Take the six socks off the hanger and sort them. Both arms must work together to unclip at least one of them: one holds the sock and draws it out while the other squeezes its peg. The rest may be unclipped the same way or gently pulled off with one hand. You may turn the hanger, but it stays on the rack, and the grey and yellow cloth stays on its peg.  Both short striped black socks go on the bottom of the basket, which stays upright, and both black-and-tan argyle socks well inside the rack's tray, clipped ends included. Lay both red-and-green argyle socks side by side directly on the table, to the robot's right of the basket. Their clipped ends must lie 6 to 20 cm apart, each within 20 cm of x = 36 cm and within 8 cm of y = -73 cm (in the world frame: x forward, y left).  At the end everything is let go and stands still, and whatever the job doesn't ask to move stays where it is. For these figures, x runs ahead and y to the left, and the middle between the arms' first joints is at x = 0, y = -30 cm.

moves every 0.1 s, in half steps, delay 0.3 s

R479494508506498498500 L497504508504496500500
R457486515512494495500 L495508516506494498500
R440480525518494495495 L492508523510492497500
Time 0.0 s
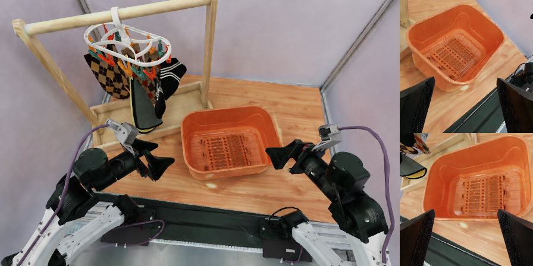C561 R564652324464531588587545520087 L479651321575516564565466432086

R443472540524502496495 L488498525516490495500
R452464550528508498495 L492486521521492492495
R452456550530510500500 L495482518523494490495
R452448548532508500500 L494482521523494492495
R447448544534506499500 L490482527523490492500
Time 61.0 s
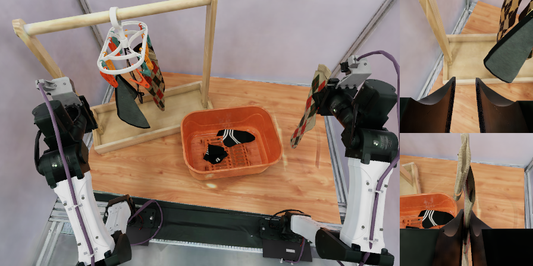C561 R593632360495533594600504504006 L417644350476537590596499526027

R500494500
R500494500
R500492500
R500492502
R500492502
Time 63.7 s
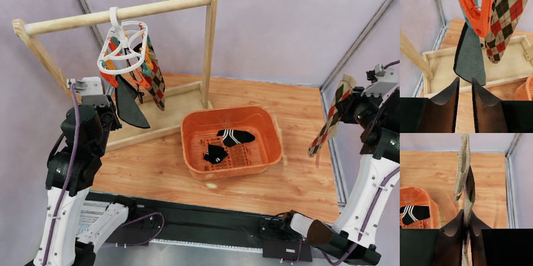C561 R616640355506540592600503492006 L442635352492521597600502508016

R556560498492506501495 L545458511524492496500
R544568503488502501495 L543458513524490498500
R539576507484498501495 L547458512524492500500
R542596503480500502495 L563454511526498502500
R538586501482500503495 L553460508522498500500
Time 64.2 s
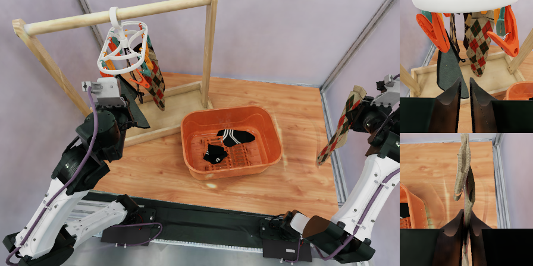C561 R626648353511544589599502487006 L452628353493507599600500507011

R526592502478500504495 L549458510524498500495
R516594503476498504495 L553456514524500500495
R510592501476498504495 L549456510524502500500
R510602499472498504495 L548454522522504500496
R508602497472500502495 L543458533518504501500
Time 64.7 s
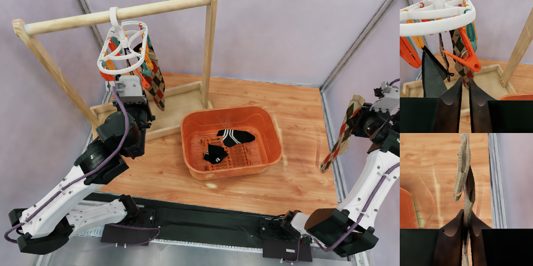C561 R633660353511553584599502486006 L465623355495495600600502505002

R506612496468500502495 L532458554512504501500
R502622496466502505495 L527454568510504501500
R500608498470500502495 L517450563508506499500
R498604502470500502495 L504450552508510495500
R500598504472500500495 L496456546506512496500
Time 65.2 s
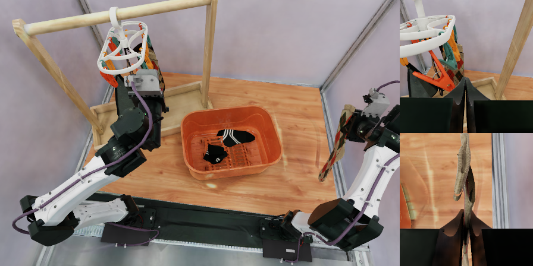C561 R635675353509565575599502486006 L472618364494487599600504506000

R501600510469504492495 L474466524504512496500
R499606510465508487495 L464478503502514496500
R501604512460512479495 L458490481500516498500
R505600514460516475495 L449488468502516498500
R511598515460520471495 L443488462502514496500
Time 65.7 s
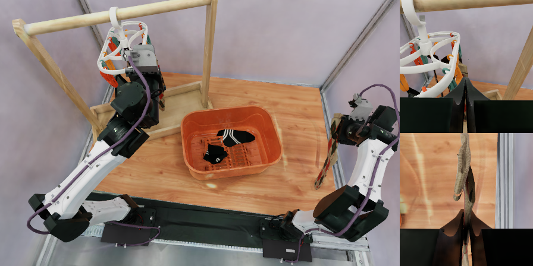C561 R635691355509576564599500486006 L468613374493485599600503507000

R513598513460522471495 L443498464500514496500
R515598511460524471495 L450510474496514498500
R517594511462524469495 L458520481494518500500
R519584515463526467495 L483524489492518503500
R520570523465524465495 L506524494492518501500
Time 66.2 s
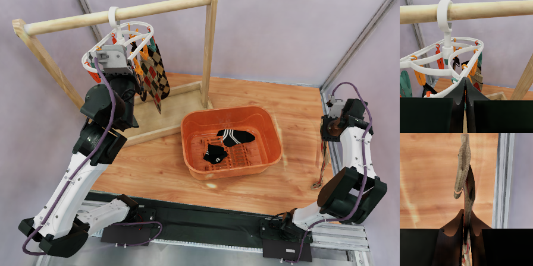C561 R634707360522587544597482486006 L453608368495481598600500506000

R523554532469522458495 L524520496494516500500
R523546538470520452495 L524518498494514498500
R521540537468518446495 L516514499496510498500
R519538537468516444495 L514510497498508498500
R521534535465516442495 L512508497498506498500
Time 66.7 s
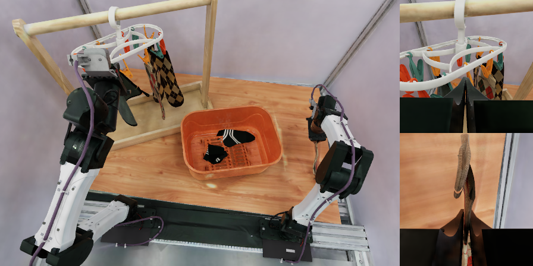C561 R636723367540589522591462485006 L449610367498483599600502502000

R520530531464516443495 L512508497498506498500
R519514509472514454495 L510506495
R511506489482512469495 L510506495
R504504468485510483529 L510506495
R502504468487508489529 L510506495
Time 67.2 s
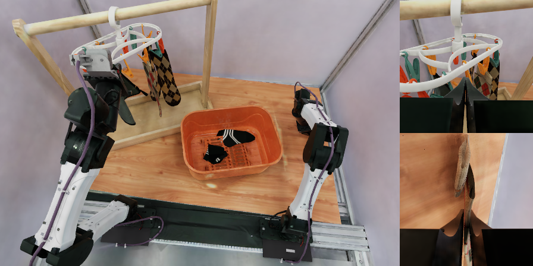C561 R639730380565576507576436490006 L449610368499484599600502501000

R502504470487506489526 L510506495
R504502472489506489500 L510506495
R504500474489506489500 L508506495
R504500474489506489500 L504502498
R504500474489506489500 L502500498
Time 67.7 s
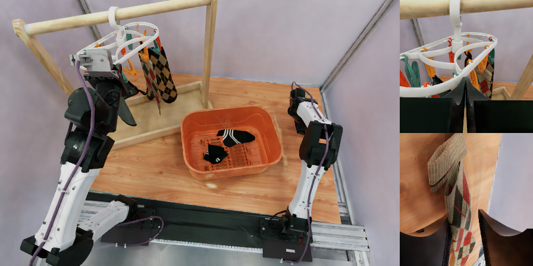C561 R639731380567574505574434490033 L450611367500484599600501500000

R502500474489506489500
R504500474489506489500
R484476475500504496500
R464454479510504503500
R462452481512504503500
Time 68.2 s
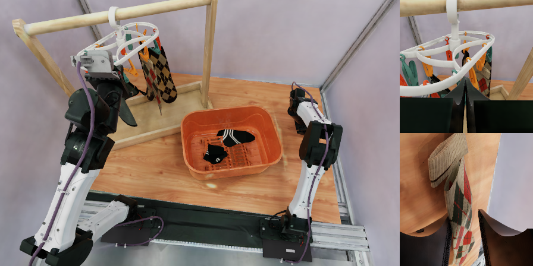C561 R639731379567574504574433490033 L450611367502485599600501499000

R448428482519500509500
R442414482523496512500
R446424478519496515500
R448420474519492517500
R450420474517488517500
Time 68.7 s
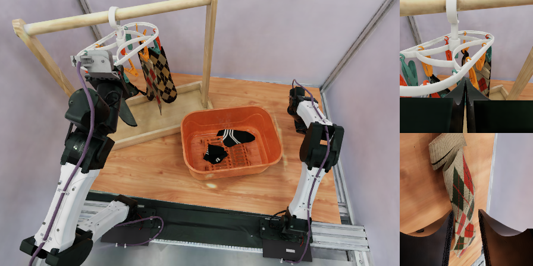C561 R635724378566575509575436485033 L450611367502485599600501498000

R447420466513482517500
R454432471511484513500
R450430472511480515500
R448434470509478515500
R445430464509474517500
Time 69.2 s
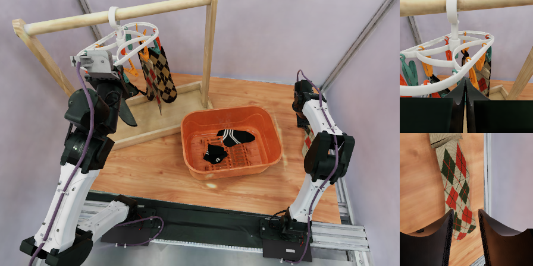C561 R628708377558578524581445480033 L450611367502485599600501498000

R451442468507478514500
R441442466509476513500
R433448467509476515500
R421448466509472517500
R433458469507478514500
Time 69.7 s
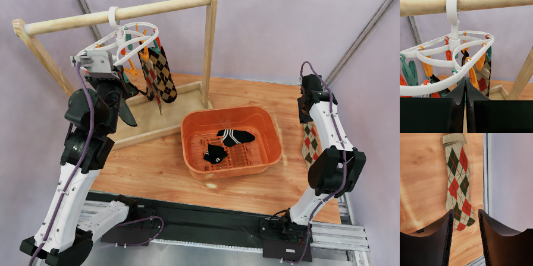C561 R622694375549578538587454483033 L450611367502485599600501498000

R429464469509478513500
R421470468509478515500
R407472467511474517500
R417476470511478515500
R416478472513480515500
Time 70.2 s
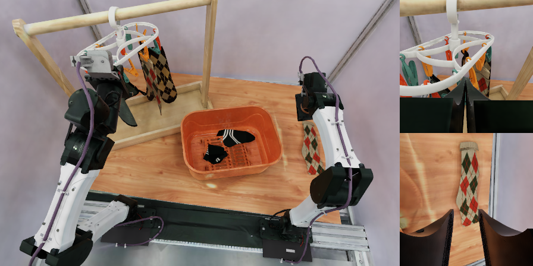C561 R611684373538578551592462490033 L450611367502485599600501498000

R414484475513482517500
R402488475513480519500
R414490480513484517500
R414484482517484519500
R415482484519486519500
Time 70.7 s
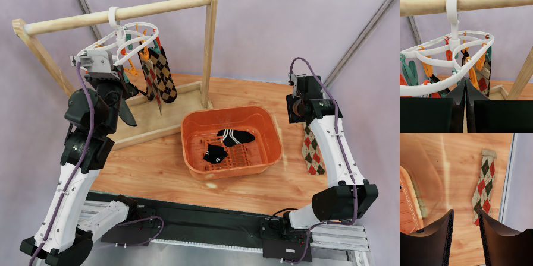C561 R596678369524576561595469501033 L450611367502485599600501498000

R402480483522482520500
R415480488519486519500
R415480490519486519500
R415480490519486519500
R405480487522482520500
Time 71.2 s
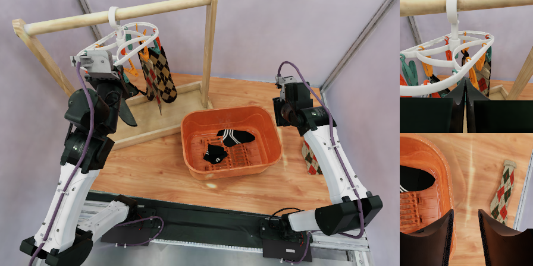C561 R580674366510571569597476510033 L450611367502485599600501498000

R419482488519484519500
R419478492521486518500
R415476496522486520500
R401478496522482520500
R417482496519486519500
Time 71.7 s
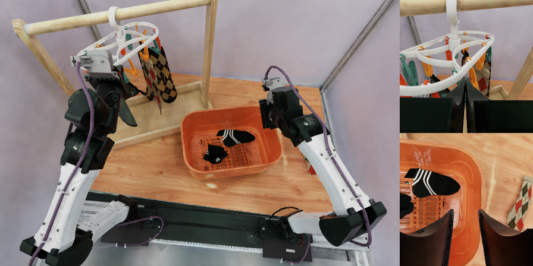C561 R566670364498564576597483518033 L450611367502485599600501498000

R420480500521486518500
R418476504524486520500
R406474505526484522500
R420476504522488520500
R419478510522488520507
